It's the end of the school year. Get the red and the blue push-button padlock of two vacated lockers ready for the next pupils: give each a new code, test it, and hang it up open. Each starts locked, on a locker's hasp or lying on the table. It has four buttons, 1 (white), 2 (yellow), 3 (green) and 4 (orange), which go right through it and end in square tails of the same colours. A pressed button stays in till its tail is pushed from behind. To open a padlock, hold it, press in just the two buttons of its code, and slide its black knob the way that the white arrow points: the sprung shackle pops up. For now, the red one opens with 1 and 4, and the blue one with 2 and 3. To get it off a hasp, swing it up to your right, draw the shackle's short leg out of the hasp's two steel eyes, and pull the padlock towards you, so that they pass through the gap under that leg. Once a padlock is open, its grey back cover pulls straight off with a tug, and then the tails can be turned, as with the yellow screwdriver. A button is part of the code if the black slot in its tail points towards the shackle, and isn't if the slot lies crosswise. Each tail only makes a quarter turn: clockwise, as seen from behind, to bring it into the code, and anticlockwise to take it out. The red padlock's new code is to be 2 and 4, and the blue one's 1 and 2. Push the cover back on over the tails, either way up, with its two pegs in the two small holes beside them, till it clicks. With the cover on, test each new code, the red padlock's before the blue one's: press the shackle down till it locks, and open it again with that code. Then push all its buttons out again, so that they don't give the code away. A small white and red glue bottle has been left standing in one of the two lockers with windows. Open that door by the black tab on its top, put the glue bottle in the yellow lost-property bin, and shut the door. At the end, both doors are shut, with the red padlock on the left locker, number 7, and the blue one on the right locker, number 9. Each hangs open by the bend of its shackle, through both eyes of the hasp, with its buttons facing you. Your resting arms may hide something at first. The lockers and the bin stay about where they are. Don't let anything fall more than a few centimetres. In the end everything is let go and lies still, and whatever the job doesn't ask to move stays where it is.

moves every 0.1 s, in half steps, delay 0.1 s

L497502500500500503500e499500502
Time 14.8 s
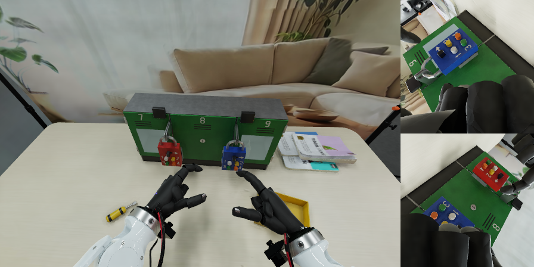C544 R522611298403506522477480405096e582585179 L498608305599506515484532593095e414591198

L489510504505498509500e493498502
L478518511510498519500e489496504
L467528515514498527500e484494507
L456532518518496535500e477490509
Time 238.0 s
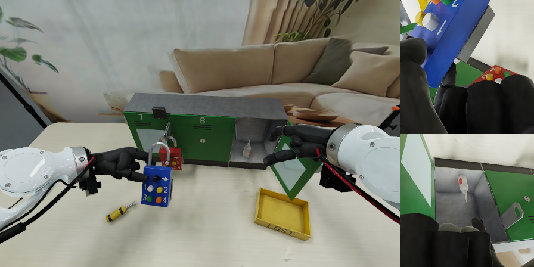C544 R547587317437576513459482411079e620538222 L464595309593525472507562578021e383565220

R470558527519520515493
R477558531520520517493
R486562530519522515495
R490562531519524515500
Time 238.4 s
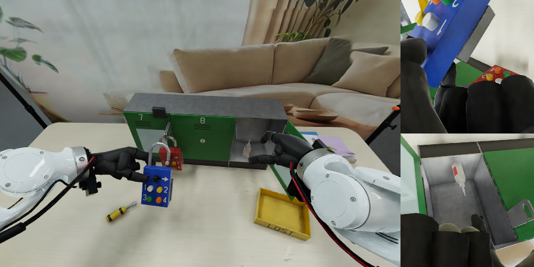C544 R542596324433565536447491416070e615550226 L464595309593525472507562578021e383565220

R496562533519526515495
R499562533517526514500
R505562532517528514500
R507560532517528514500
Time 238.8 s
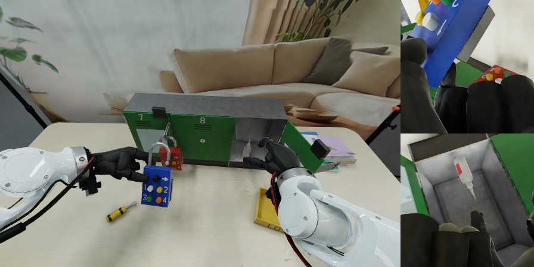C544 R542607332436551557432497426064e607565226 L464595309593525472507562578021e383565220

R506540515508516506500
R507534514506514505494
R512530520512518507494
R507538516509518508500
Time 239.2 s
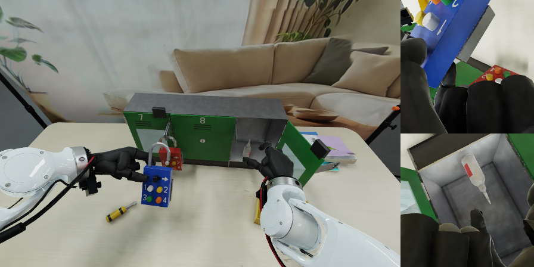C544 R543615336442541570423499436059e599576226 L464595309593525472507562578021e383565220

R505524509505512504500
R505516509506510502500
R508516509506510502500
R505520507503508503500
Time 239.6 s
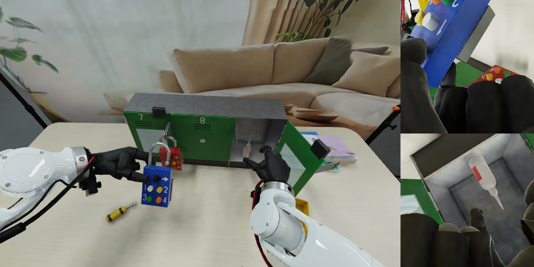C544 R545620339447536577417500444057e592581226 L464595309593525472507562578021e383565220

R505514507503508503500
R505512507506508502500
R503512505505508504500
R503516505503508503500
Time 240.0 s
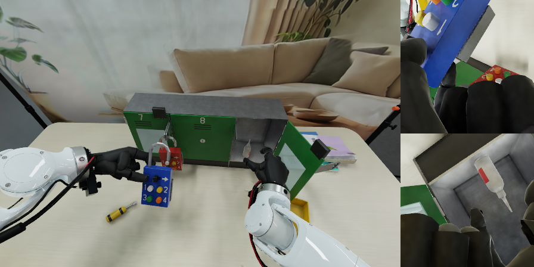C544 R546623340451532581414500448057e588584226 L464595309593525472507562578021e383565220

R503510505
R502506501
hold
hold
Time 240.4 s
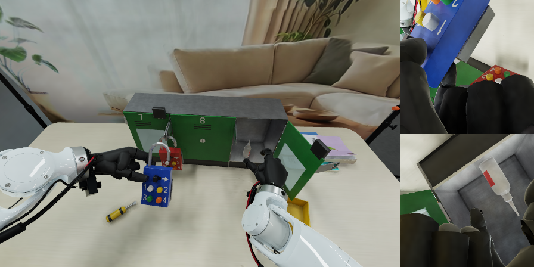C544 R547624341453531583413500451057e585586227 L464595309593525472507562578021e383565220

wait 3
R495510522
R493520543
R490520554
R489520551
R486516548500500500490
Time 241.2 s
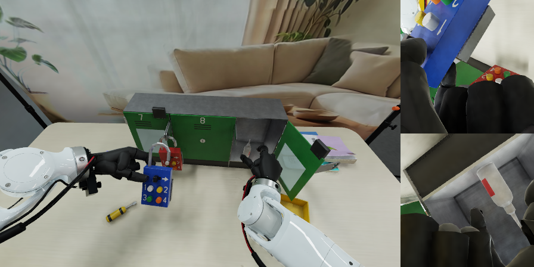C544 R545628349453531583413500451057e580586232 L464595309593525472507562578021e383565220

R485514547500500500490
R490502531501500498489
R495492512501500498492
R499490504500500500489
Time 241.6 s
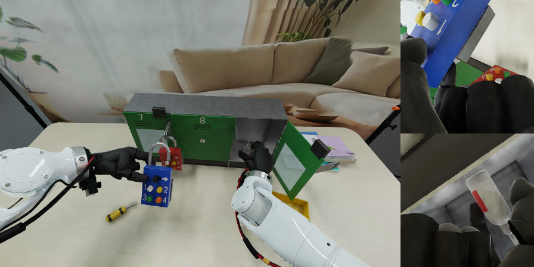C544 R543630356453530583413500451040e574586238 L464595309593525472507562578021e383565220

R497488503500500500492
R500490503500500500470
R500494503500500500473
R502498501500500500482
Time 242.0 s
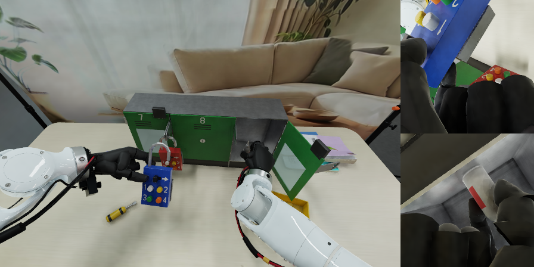C544 R542628357453531583413500451023e574586238 L464595309593525472507562578021e383565220

R502498501500500500482
R502498501500500500482
R502488494
R503478484
R505472468
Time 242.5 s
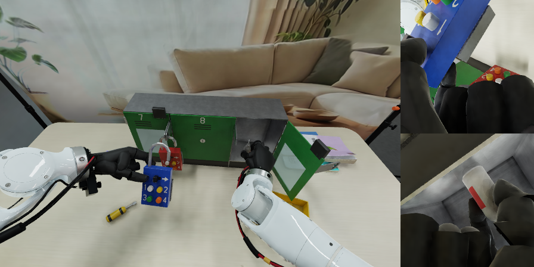C544 R543627356454531583413500451023e575586237 L464595309593525472507562578021e383565220

R507470460
R506476464
R504484473
R504488480
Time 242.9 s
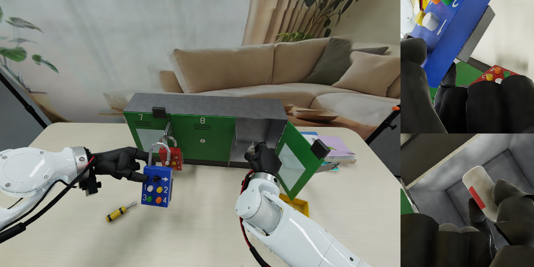C544 R544622349454531583413500451023e581586232 L464595309593525472507562578021e383565220

R504492485
R503492487
R503492487
R503492487
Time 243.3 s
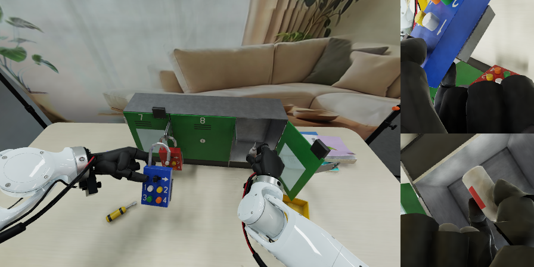C544 R545620346454531583413500451023e583585229 L464595309593525472507562578021e383565220

R503492490
R502496494
hold
hold
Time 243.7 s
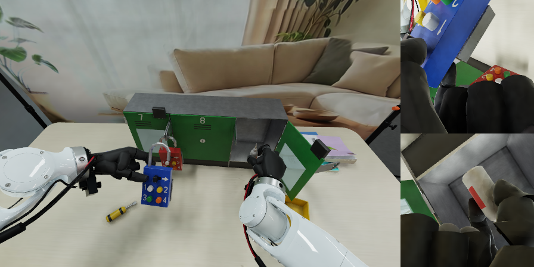C544 R545620344453531583413500451023e585585228 L464595309593525472507562578021e383565220

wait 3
R501500486491488492490
R500502472481478485490
R501498467481474479490
R497498466481472479490
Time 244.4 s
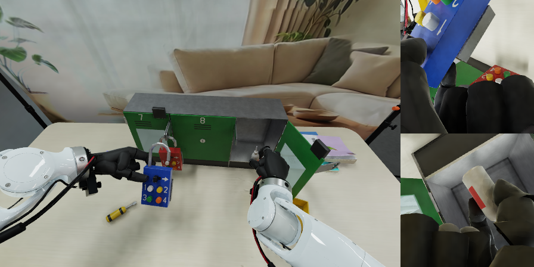C544 R545620340448541575418501443023e592580227 L464595309593525472507562578021e383565220

R501498464481472479490
R502498463482474478490
R502500463483474476490
R502502463483474476490
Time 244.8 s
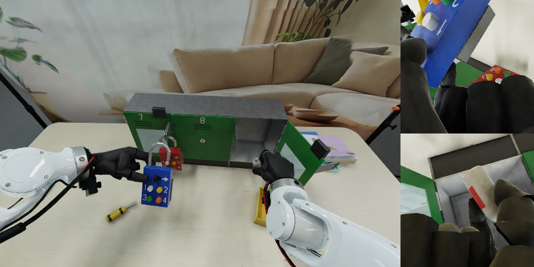C544 R546621333443560557431504428023e603570228 L464595309593525472507562578021e383565220

R506502464483476476490
R506502464483478473490
R508502462484478472490
R508502462483478473490
